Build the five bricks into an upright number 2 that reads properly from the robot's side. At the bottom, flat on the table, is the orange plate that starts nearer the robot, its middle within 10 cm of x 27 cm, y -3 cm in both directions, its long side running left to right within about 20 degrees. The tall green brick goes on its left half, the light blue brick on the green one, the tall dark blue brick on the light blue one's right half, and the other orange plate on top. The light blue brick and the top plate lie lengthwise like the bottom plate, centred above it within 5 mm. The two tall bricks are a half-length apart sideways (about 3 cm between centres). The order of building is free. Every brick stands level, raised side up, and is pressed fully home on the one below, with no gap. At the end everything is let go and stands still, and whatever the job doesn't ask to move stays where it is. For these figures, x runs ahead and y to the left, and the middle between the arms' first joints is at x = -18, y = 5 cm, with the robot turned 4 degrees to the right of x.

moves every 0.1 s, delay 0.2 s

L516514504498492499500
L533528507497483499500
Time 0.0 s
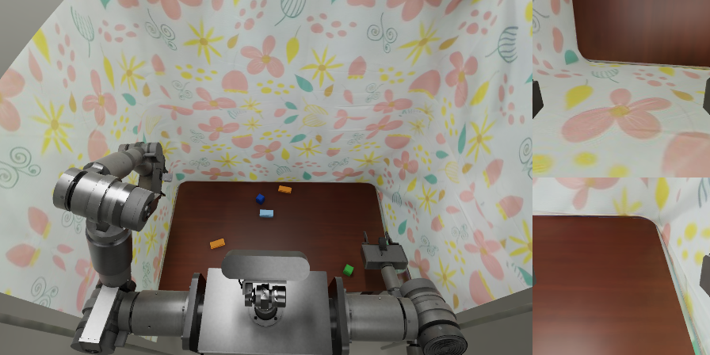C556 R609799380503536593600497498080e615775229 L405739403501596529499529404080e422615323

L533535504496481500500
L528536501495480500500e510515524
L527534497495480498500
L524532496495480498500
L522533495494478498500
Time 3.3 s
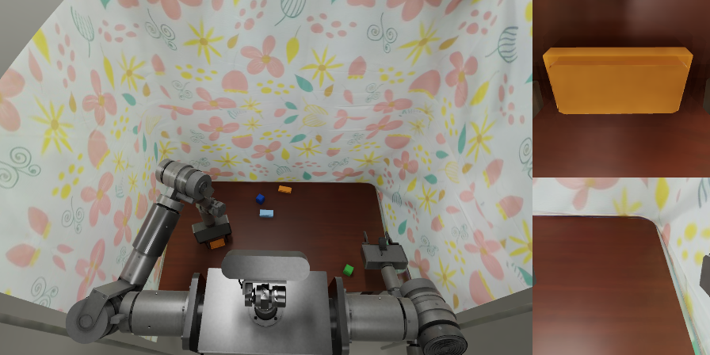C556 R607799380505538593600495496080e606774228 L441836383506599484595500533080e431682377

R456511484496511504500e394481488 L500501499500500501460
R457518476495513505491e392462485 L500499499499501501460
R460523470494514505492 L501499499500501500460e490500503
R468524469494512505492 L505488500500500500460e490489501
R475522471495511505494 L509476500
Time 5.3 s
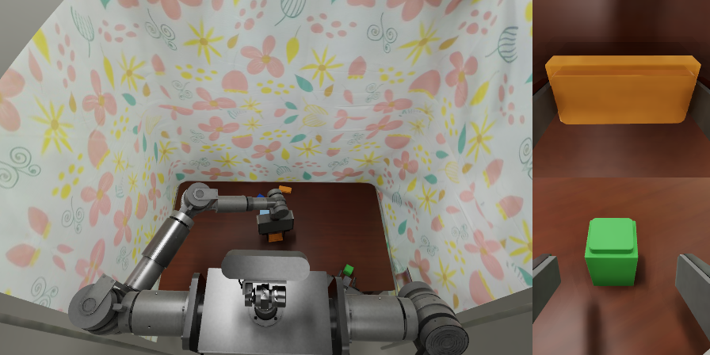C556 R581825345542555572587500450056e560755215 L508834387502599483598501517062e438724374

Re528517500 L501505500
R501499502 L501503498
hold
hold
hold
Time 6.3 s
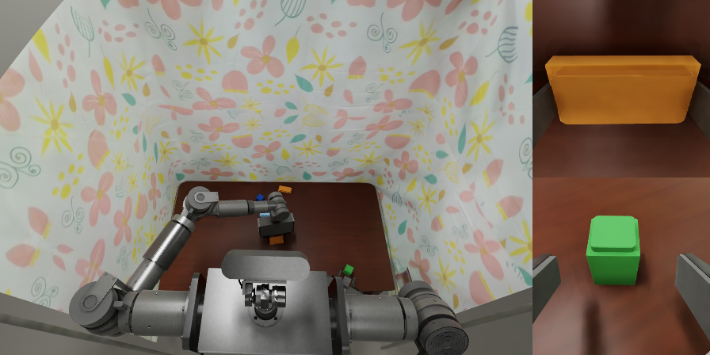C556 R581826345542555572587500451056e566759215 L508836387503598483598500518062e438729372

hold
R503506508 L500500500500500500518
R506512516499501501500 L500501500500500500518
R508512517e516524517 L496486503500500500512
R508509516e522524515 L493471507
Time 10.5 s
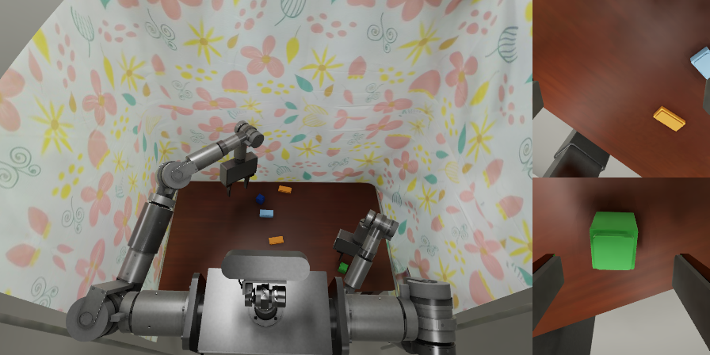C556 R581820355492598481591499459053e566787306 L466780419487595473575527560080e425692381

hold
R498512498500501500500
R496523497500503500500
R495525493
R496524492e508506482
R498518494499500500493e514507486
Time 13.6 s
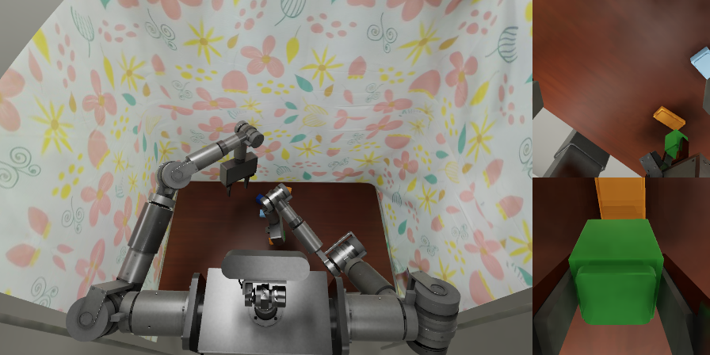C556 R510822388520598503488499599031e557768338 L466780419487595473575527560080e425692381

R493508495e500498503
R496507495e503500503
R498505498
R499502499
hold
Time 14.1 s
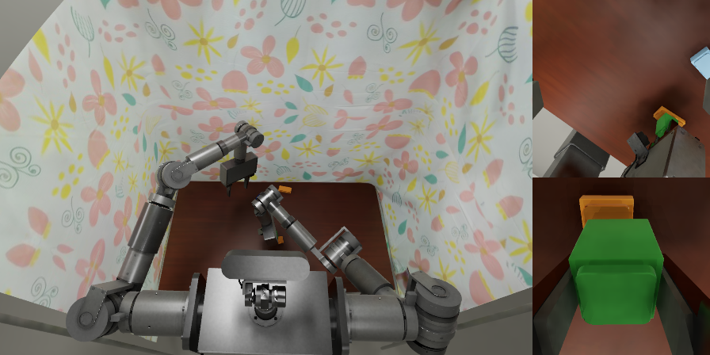C556 R506827388520598504483500599031e554765339 L466780419487595473575527560080e425692381

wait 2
R499501497
R498502495
R497504495
R497505497
R499504498
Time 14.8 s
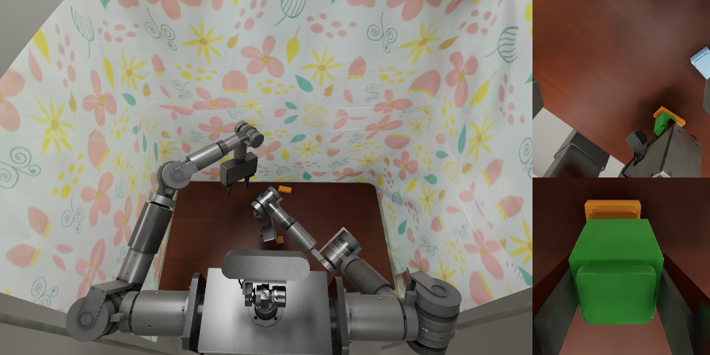C556 R505828387520598504483500599031e554765339 L466780419487595473575527560080e425692381

R500503499e504499506
R500503500e505498507
R502502503
hold
hold
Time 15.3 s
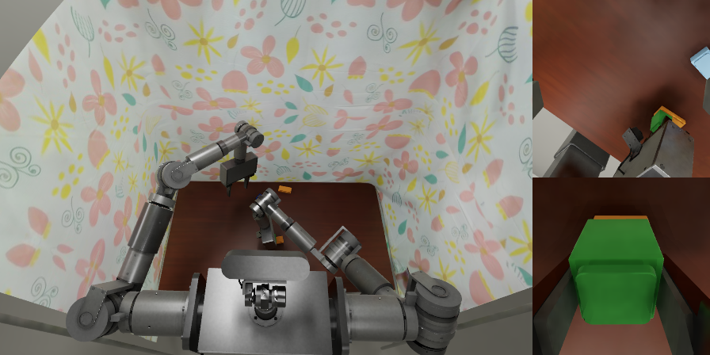C556 R504829386520598504483500599031e554765340 L466780419487595473575527560080e425692381

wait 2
R500497500
R500493500
R502496502
R503500504
R502503502
R499504499
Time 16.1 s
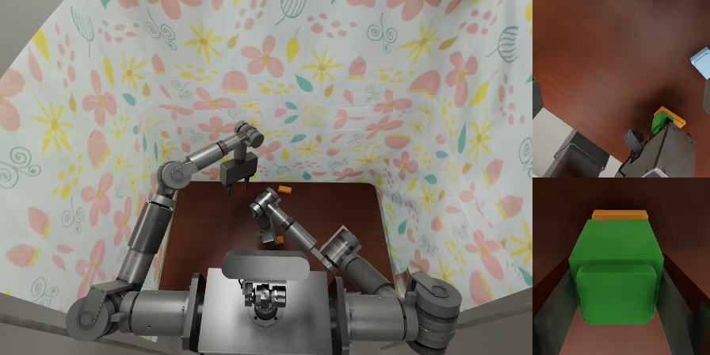C556 R505828386521598504483500599031e555765340 L466780419487595473575527560080e425692381

R499502498
Re503499504
Re503498505
R501500502
hold
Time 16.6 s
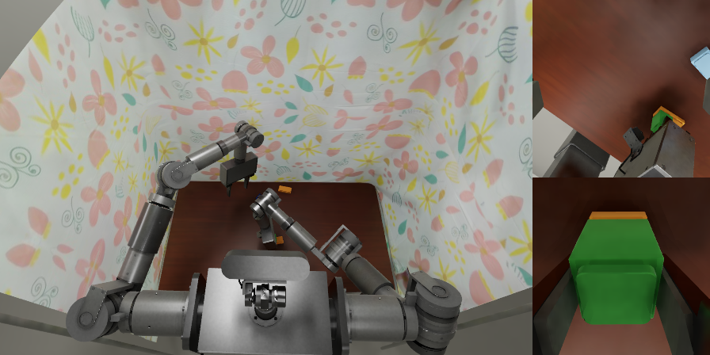C556 R505829386520598504483500599031e555765341 L466780419487595473575527560080e425692381

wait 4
R500500499
R500502499
R500503500
hold
hold
hold
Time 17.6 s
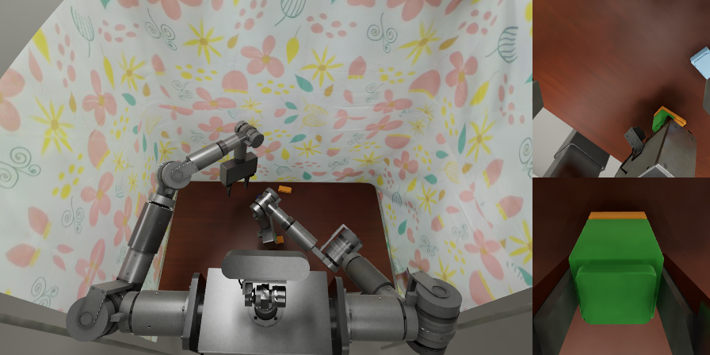C556 R505830386520598504483500599031e556765341 L466780419487595473575527560080e425692381

hold
R500502500
R500503500
R500503499
hold
R500501500500500500520
R500500500500500500520
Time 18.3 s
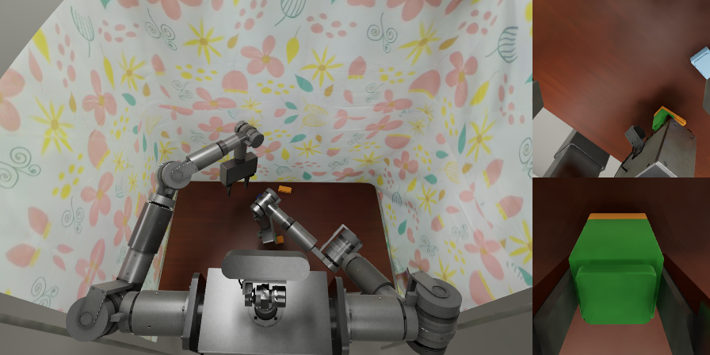C556 R505830386520598504483499599031e555765341 L466780419487595473575527560080e425692381

R499483502501496499512
R499466505502491499500
R495469518504475497500e504486518
R490478530506460496500e505485520
R492487534508457495508
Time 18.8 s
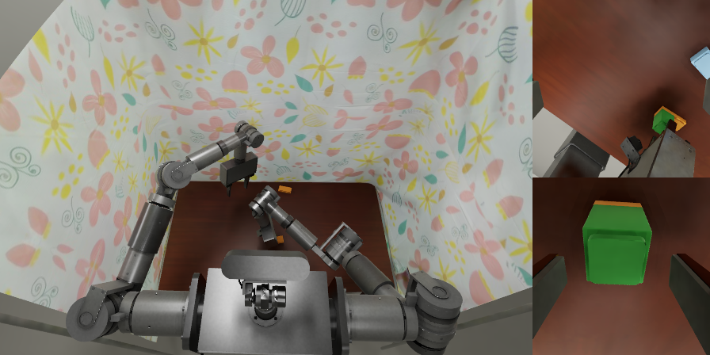C556 R503821389521597510463498593050e557763344 L466780419487595473575527560080e425692381

R492495532507458495508
R493500532507458494517
R493502533507458494515e517507503
R493509534506463495512e515511498
R493518530504468496508
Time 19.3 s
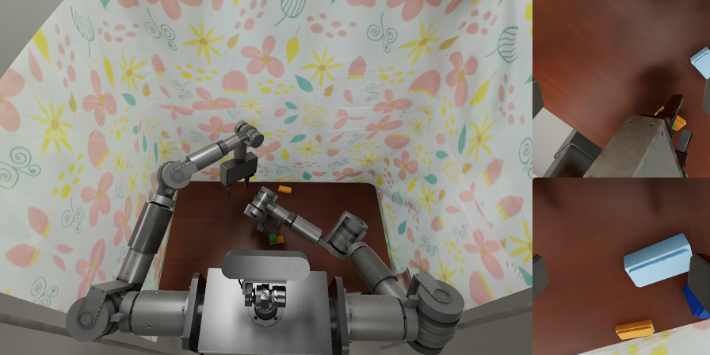C556 R499818407511592538406498533072e563760350 L466780419487595473575527560080e425692381

R498517520502483498500
R503515511e498510489
R502508504e495509488
R499504496
hold
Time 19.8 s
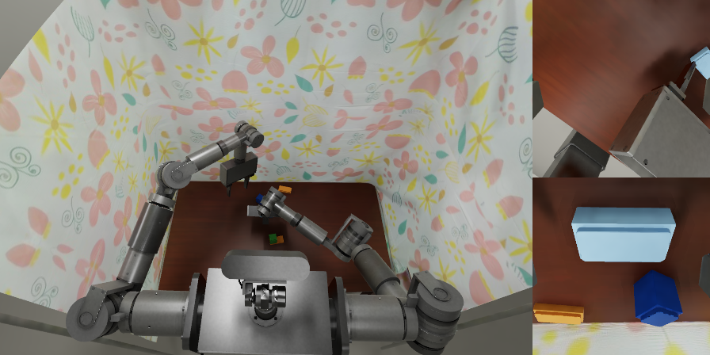C556 R497826416503590543400500505080e567764349 L466780419487595473575527560080e425692381

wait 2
R499509506
R499518512
R499517509
R500514506e493504492
R500511503e494505491
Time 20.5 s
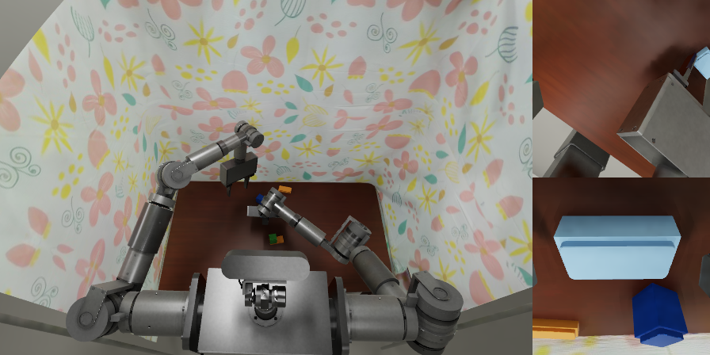C556 R497831419502590543400500506080e565764347 L466780419487595473575527560080e425692381

R500510499
R500507499
R500505500
R499502500500500500460
R500500500500500500460
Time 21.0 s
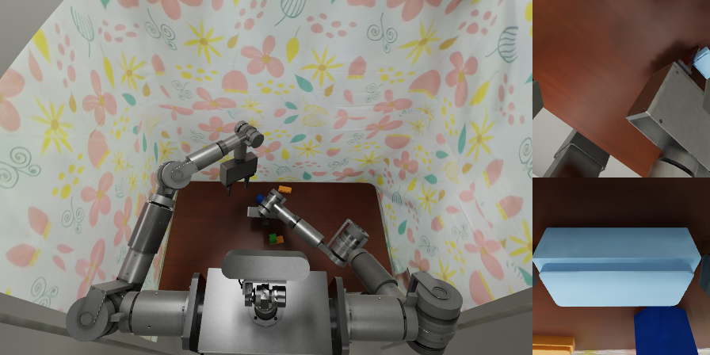C556 R497835421502590543400500506080e563765345 L466780419487595473575527560080e425692381

R500500500500500500460
R500500500500500500460
R500500500500500500460
R500486499
R500472498500499500490
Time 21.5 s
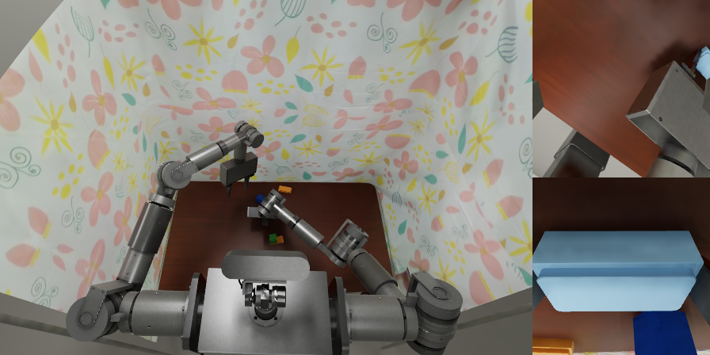C556 R497835420502590543400500506063e564765346 L466780419487595473575527560080e425692381

R505460491501495500490
R510453482501492500490
R518464469501491501490
R523478458501490501490e536524488
R526491452500490500490e536526483
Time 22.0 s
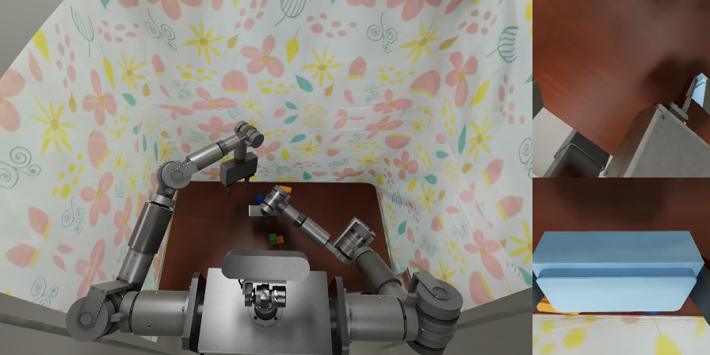C556 R500816411498590543400500495063e572768346 L466780419487595473575527560080e425692381

R527498450500491501490
R520507464500495500490
R513514478500498500490
R503514487
R498512493
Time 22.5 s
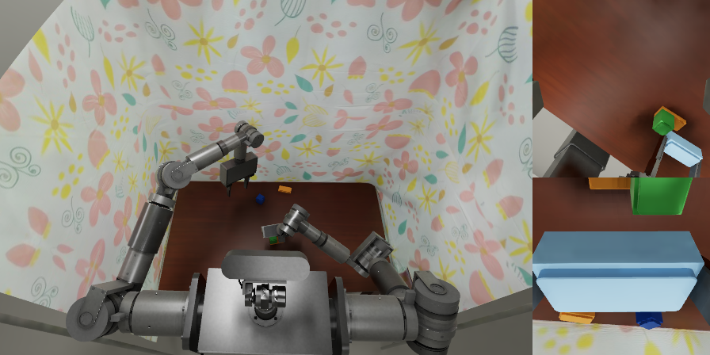C556 R510816390492590542402500482063e586778339 L466780419487595473575527560080e425692381

R496507496
R496505497
R498503499
hold
hold
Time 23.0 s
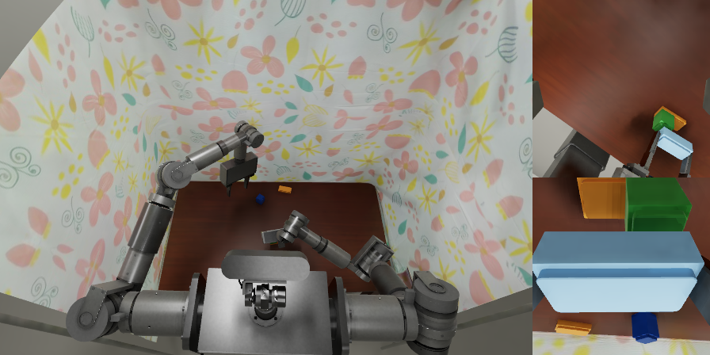C556 R509820388492590542402500482063e587780337 L466780419487595473575527560080e425692381

hold
R501502499
R502503499
R499505498
R496507497
R497506497
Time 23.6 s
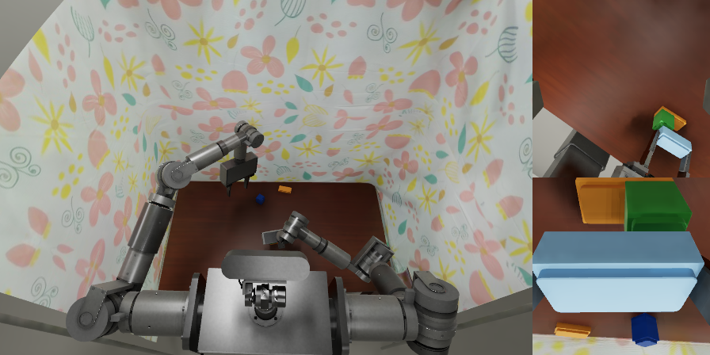C556 R509821388492590542402500482063e587780336 L466780419487595473575527560080e425692381

R499504498
R500503500e497504493
R500502500e497504492
R500502498
hold
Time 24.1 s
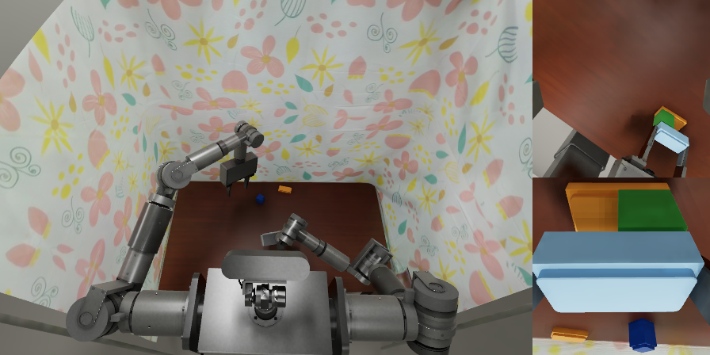C556 R508823387492590542402500482063e586781334 L466780419487595473575527560080e425692381

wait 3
R500501500
hold
R500501500
hold
R500500500500500500519
R500500500500500500519
R500484501499503502512
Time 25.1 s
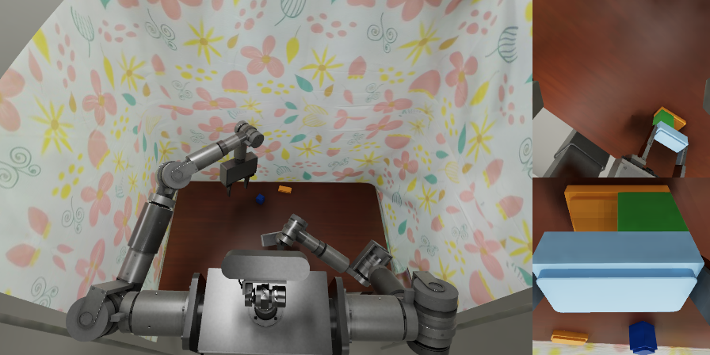C556 R508824387492590542402500482068e585781334 L466780419487595473575527560080e425692381

R499468502497506504500
R496465511492517513500
R493468520487527522500
R493482524484530524500
R493494527484531524500
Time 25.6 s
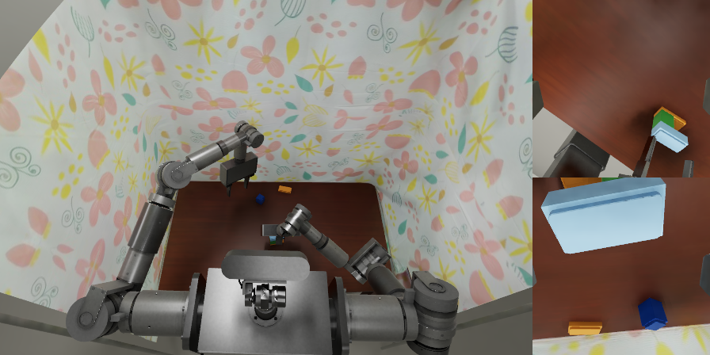C556 R507811391484592535402480508080e582780334 L466780419487595473575527560080e425692381

R494502526484530523495
R495506524484530523495
R494508523484531524492
R494509522484530524493e500506488
R495510521483530523491e502506489
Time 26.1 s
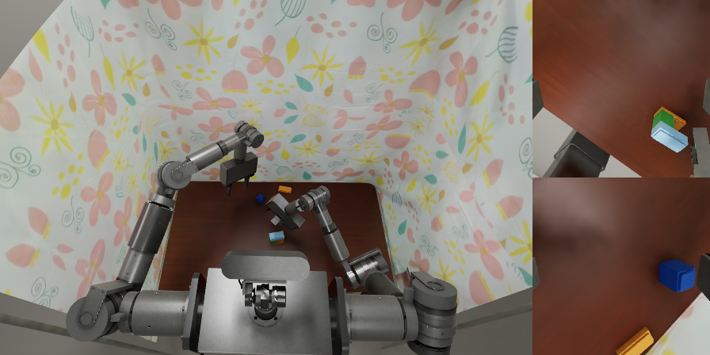C556 R504810406458587525442453567073e577781329 L466780419487595473575527560080e425692381

R497510522484530523493
R495511522484530523492
R494513522484530523493
R493514524484529524493e492504485
R492515525484530524495e493503488
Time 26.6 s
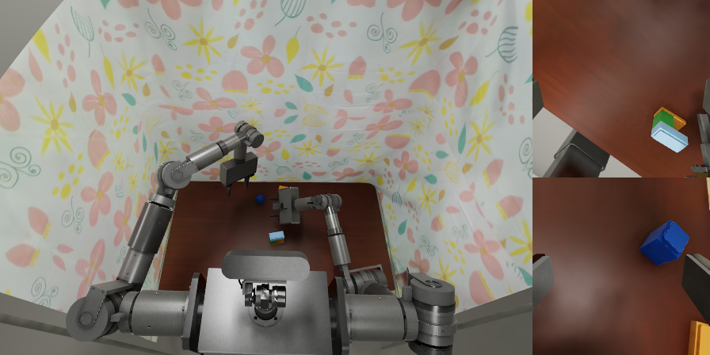C556 R502815420438571534512466593061e573784322 L466780419487595473575527560080e425692381

R493520526485527520500
R489523526487523518500
R488517517493512510500
R487511506498502502500e504498509
R493504503e508500508
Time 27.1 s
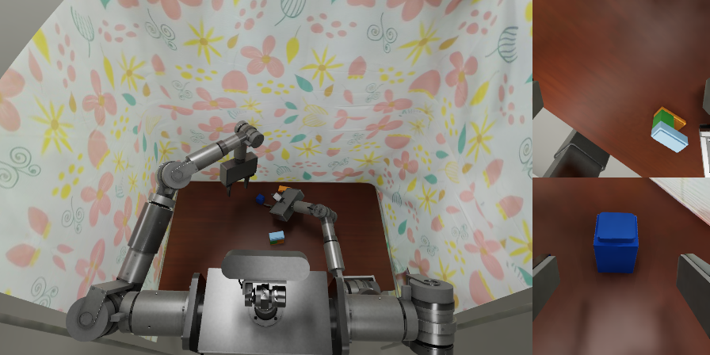C556 R497825432433557548558499582057e568784318 L466780419487595473575527560080e425692381

R500500502
hold
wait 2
R492505505
R484510510500499501500
R482511509
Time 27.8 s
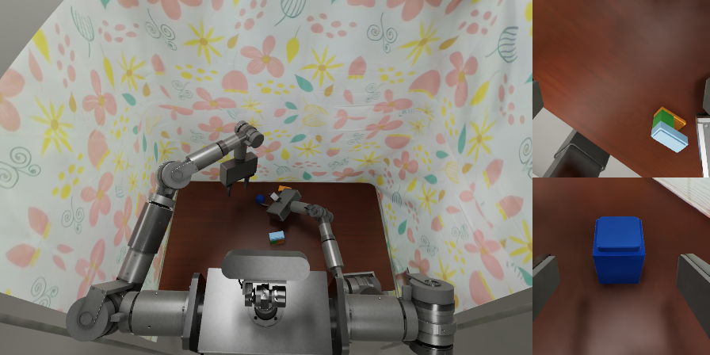C556 R495827435433557549558499581057e568783321 L466780419487595473575527560080e425692381

R484509510
R488507507500499500489e503494515
R492504504500499500489e506497512
R498502504500500499460
R500501501500500499460
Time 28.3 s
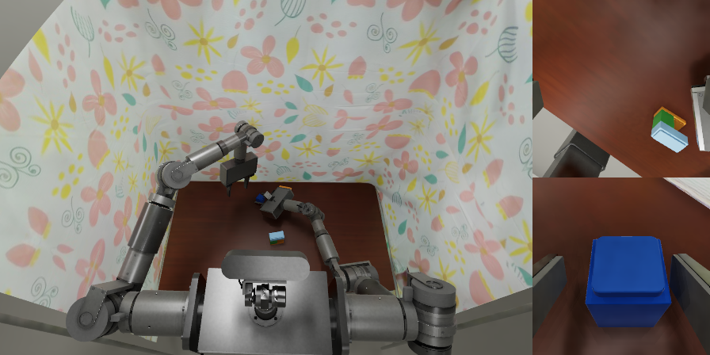C556 R487831439432556547557500582048e567779327 L466780419487595473575527560080e425692381

R500499500500500500470
R500499500500500500470
R500500500500500500470
R500485499500501500490
R500470498500503500490
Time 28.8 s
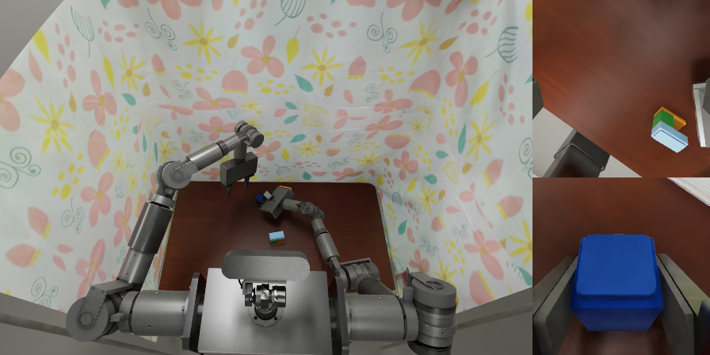C556 R487831439432556548557500582031e567779327 L466780419487595473575527560080e425692381

R504461491501508500490
R507455484501512500490
R511463471501515500490e502519458
R514472461500517501490e503519449
R520481451501519500490
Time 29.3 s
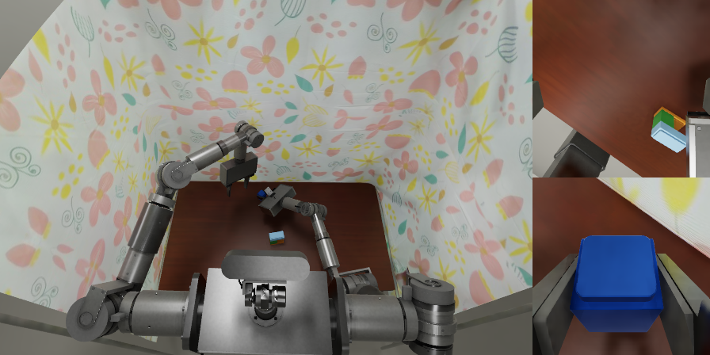C556 R491811433442556559572501569031e564783313 L466780419487595473575527560080e425692381

R524491443500523500490
R521494437499523501490e482500415
R520497436499522501490e486492418
R522502438500518500490
R522506437498516501490
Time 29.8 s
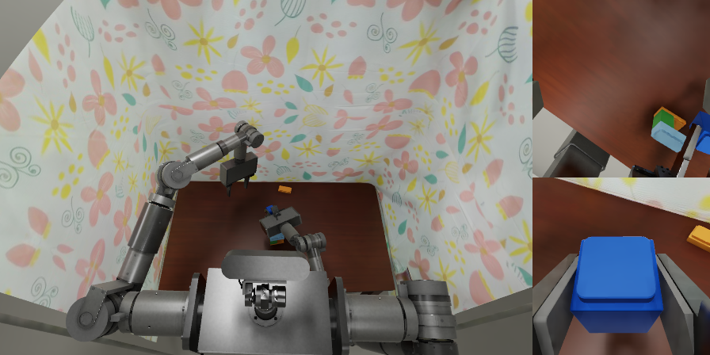C556 R504805406472555579594498534031e558786278 L466780419487595473575527560080e425692381

R515511453498510501490
R508518467498505500490e518501475
R506515487e527515502
R505510503
R504507506
